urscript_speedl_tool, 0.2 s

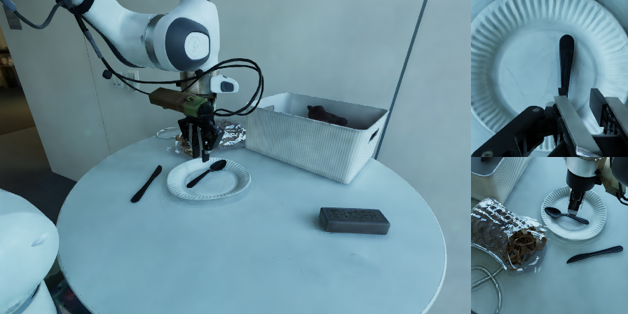R -84 281 579, -2 100 3, -82 -4 57, 30. Camera 354, 1 44 90, 100 -3 0

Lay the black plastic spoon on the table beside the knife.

speedl(in_tool([0.003, 0.001, 0.001, 0.00, 0.00, -0.02]), a=5)
rq_move(169)
